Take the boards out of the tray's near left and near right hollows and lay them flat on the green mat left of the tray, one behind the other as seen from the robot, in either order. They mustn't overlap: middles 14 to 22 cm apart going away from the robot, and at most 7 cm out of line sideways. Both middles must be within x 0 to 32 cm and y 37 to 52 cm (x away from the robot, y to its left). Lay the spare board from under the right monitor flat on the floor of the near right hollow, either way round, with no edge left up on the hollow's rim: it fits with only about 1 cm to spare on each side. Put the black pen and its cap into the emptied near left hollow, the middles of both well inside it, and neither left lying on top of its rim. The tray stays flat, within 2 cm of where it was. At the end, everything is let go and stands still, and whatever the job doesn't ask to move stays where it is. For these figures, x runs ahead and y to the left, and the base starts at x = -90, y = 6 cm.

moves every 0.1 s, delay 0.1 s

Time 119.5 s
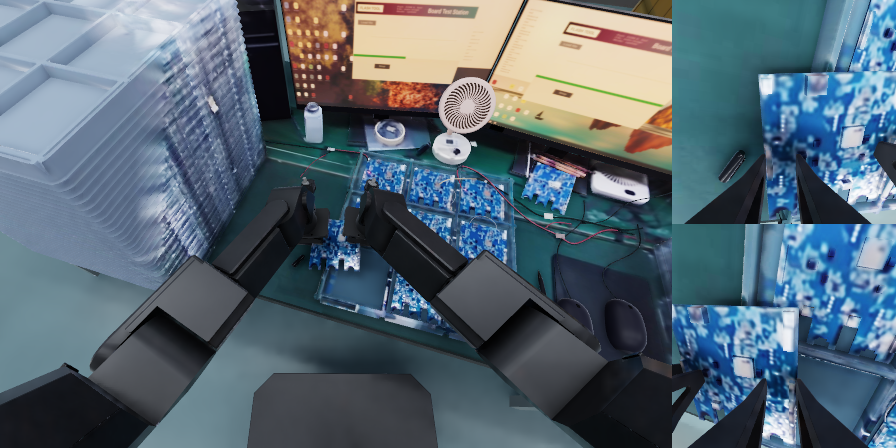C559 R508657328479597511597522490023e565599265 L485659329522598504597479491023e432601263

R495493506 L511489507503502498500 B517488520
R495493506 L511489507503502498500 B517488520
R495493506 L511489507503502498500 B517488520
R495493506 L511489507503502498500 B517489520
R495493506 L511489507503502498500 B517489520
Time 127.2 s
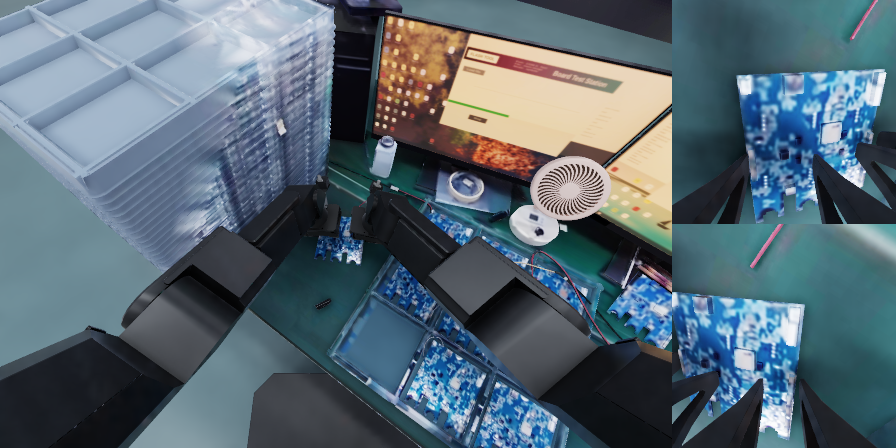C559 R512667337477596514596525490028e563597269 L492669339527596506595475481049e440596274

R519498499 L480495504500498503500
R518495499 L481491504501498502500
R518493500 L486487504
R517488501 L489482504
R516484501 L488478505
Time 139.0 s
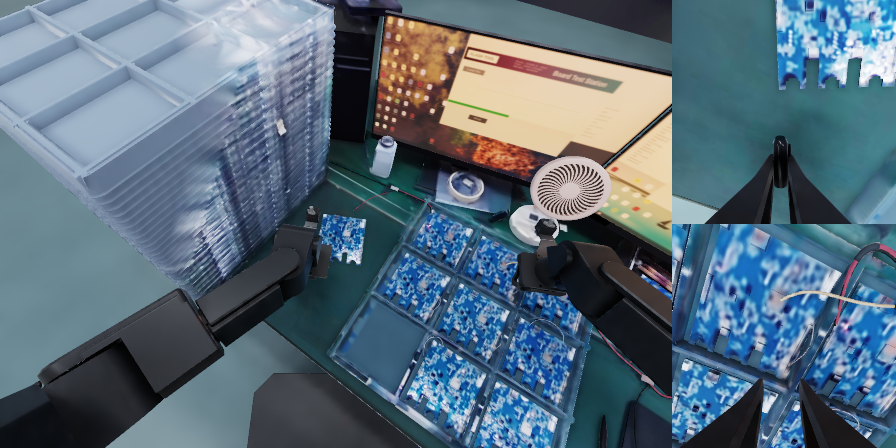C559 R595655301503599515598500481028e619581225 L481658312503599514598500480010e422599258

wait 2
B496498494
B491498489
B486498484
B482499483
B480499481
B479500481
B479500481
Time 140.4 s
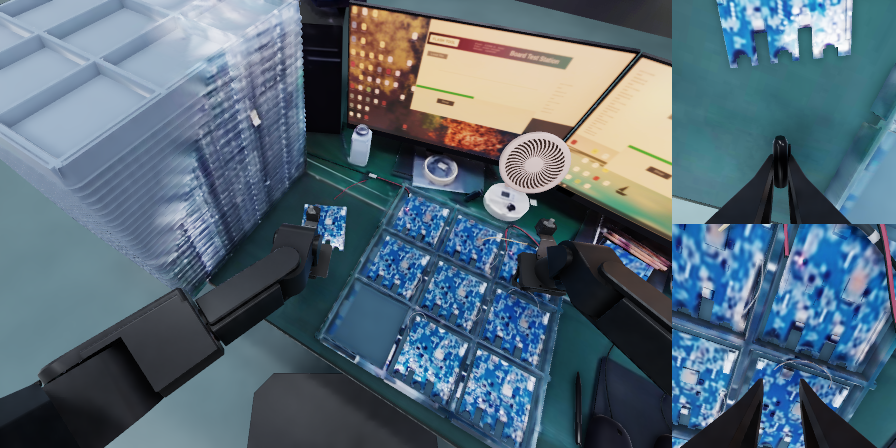C559 R595655301503599515598500481028e618581226 L481658312503599514598500480010e421599259

B479499481
B479500481
B479500481
B480500481
B480500481
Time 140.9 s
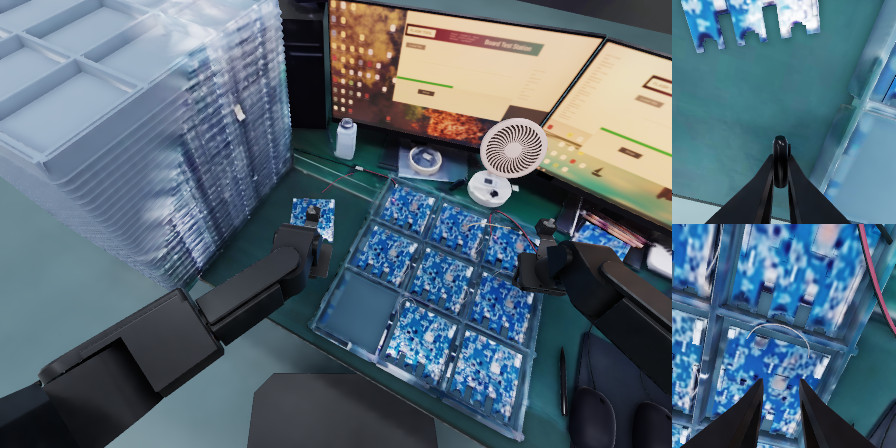C559 R595655301503599515598500481028e618581226 L481658312503599514598500480010e421599259

B480499482
B479499481
B479499481
B479499481
B479499481
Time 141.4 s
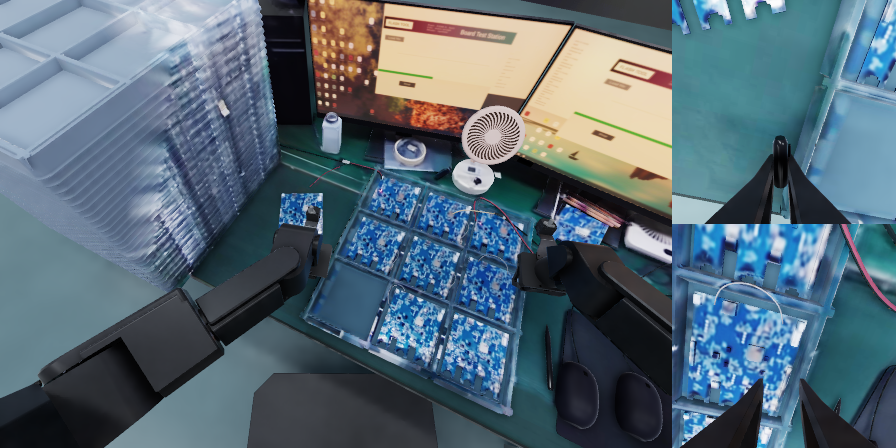C559 R595655301503599515598500481028e618581226 L481658312503599514598500480010e421599259

B479500482
B479500482
B479500482
B479499481
B479499481
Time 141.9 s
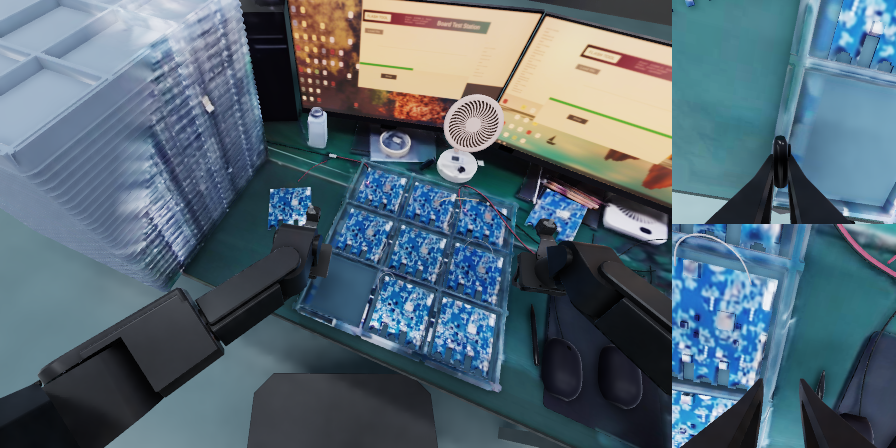C559 R595655301503599515598500481028e618581226 L481658312503599514598500480010e421599259

B479499481
B479499481
B479499481
B480499481
B485499487
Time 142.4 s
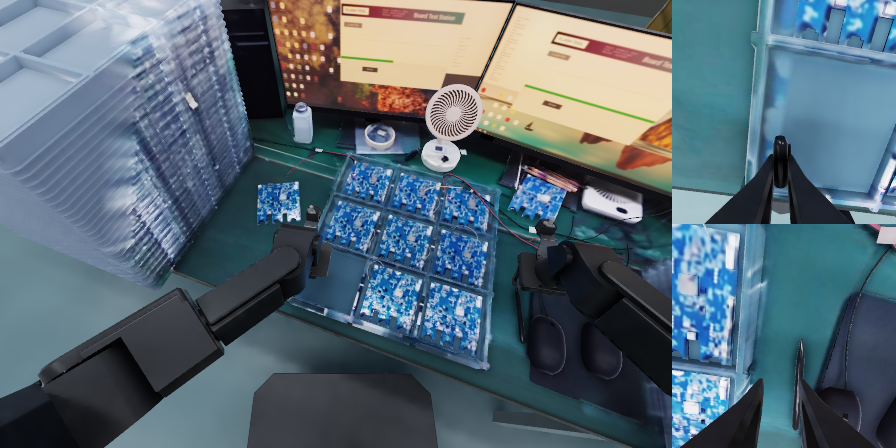C559 R595655301503599515598500481028e618581227 L481658312503599514598500480010e421599259

B489499492
B494499496
hold
hold
hold
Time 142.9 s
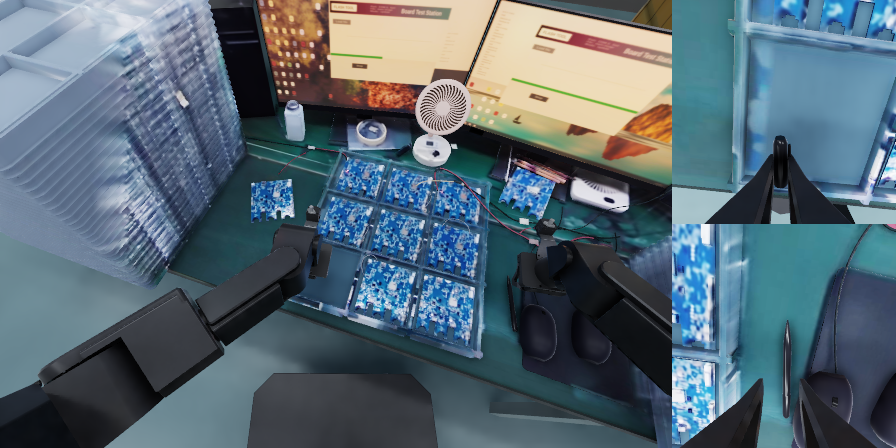C559 R595655301503599515598500481028e618582226 L481658312503599514598500480010e421599259

hold
R500507498 L501503496
R500514496500501500500 L501505492
R499522494 L501509489
R496526492499501501500 L502513486
R494522492 L501512486
R495519492 L500513491
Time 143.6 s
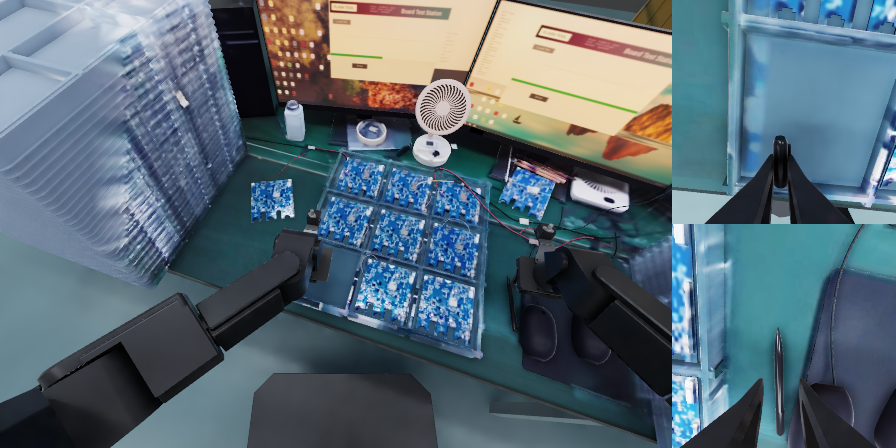C559 R598661301504599516598499479028e617583226 L482660309503599515598500480010e421600257

R495516495 L499514495e501500500
R493516494 L499515494e502501501
R492512495 L500510495
R493510497 L498509497
R493511497 L500510498
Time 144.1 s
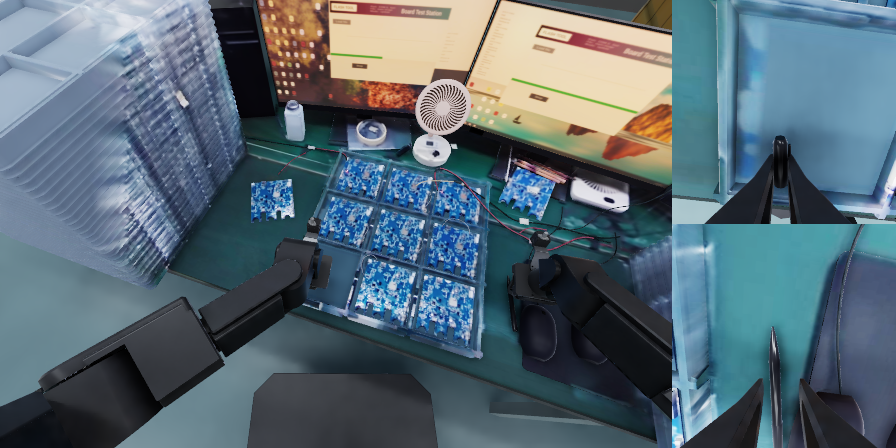C559 R598666300504599515598499479028e615585226 L481664309502599516598501480010e422600257

R492511497 L501510497
R492510497 L502509497
R492510498 L504508497
R492507498 L503506496
R492505498 L503504496
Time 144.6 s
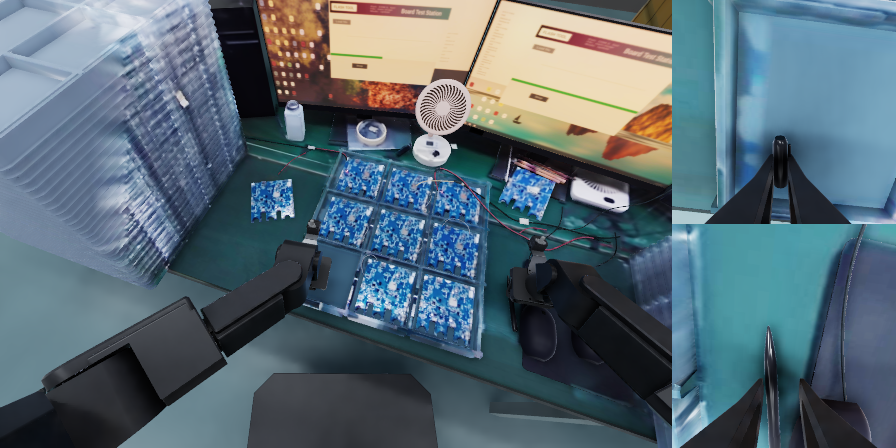C559 R598669299504599515598499478028e614586226 L481667309502599516598501480010e422600257

R492503499 L503503496
R492503499 L503503496
R492503499 L503503496
R492503499 L502503496
R494502500 L501503496
R497501500 L500502497
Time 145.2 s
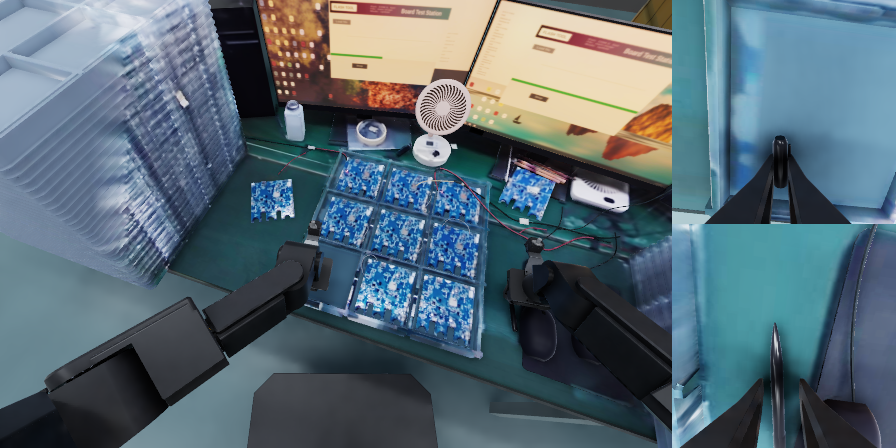C559 R597670298503599514598500479028e614586226 L481667308502599515598501480010e423601257

hold
hold
hold
R499500501500500500472 L501500499500500500514
R499500500500500500472 L501499499500500500513
R501500501500501500486 L501496500500500500510
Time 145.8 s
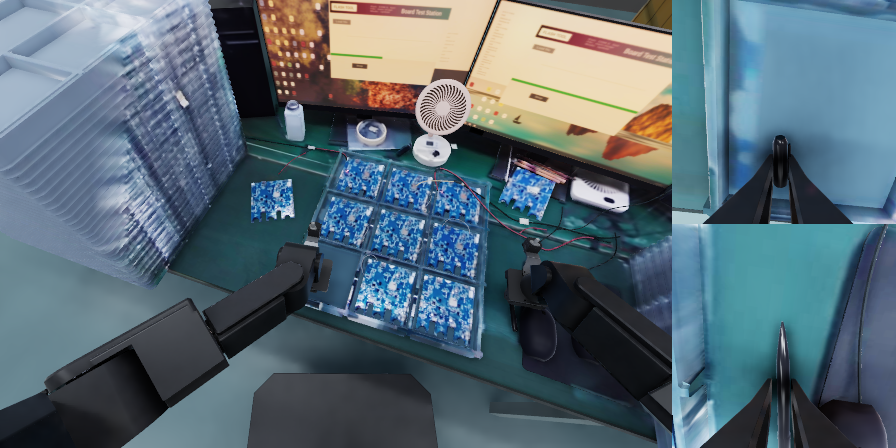C559 R596670298503599514598500480009e613586226 L481668308502599515598501480020e423601257

R501500500500501500492 L501492501
R502500500500501500492 L500485501
R501499500500500500492 L500477503
R501494500 L495473510
R501488500 L490472516503501500500
